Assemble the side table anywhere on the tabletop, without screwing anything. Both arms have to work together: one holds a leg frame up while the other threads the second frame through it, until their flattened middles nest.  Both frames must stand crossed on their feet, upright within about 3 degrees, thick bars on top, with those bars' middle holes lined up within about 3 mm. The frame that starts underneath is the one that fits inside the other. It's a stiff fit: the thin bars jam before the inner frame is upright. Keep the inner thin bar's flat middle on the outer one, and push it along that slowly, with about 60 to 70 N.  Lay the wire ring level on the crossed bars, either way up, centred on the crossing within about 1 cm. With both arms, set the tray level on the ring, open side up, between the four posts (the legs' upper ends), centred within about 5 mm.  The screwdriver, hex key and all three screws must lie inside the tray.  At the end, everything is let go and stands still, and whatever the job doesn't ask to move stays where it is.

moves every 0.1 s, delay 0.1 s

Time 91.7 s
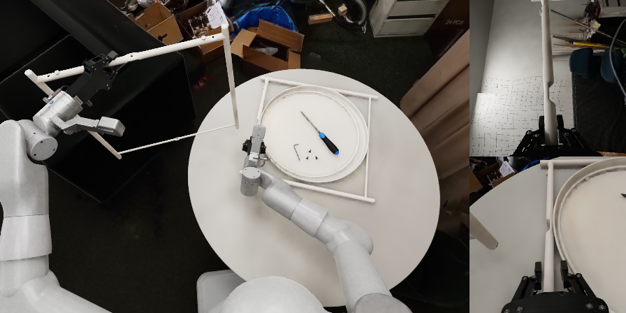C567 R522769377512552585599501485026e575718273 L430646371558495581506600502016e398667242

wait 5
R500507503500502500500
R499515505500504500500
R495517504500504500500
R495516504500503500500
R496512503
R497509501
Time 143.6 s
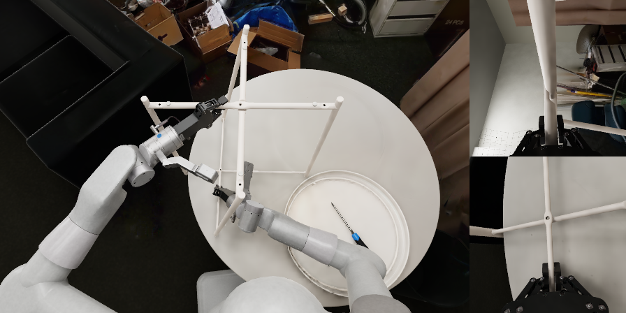C567 R485775330459571557585552497007e586728259 L496659349579492561506600504016e399674244

R503513493497500493494
R503512493497500493494
R503512493498499494494
R503512493498499494494
R503512493497500496494
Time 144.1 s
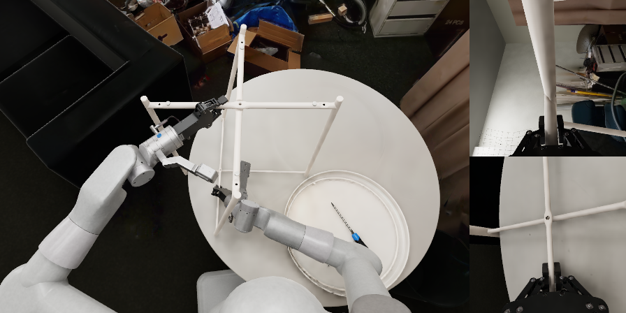C567 R485775330464573557588546496007e584727261 L496659349579492561506600504016e399674244

R503512494497500497494
R504512494498500498494
R504512493498499498494
R504512493498499498494
R504512493497500498494
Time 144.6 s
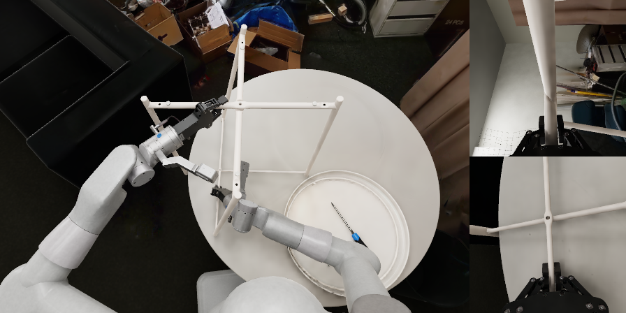C567 R485775330465574557589545496007e583727261 L496659349579492561506600504016e399674244

R505512493497500498494
R505512493498500498494
R504512493498500498494
R504512493497500498494
R505512493497500498494
R505512493497500498494
R504512493497500498494
R504512493497500498494 L500502499
R505512493497500498494 L500503499
R503509495498500498494 L500505500
R502506497499500499494 L499507501
R501503498 L499507501
R500500500500500500494 L499506501
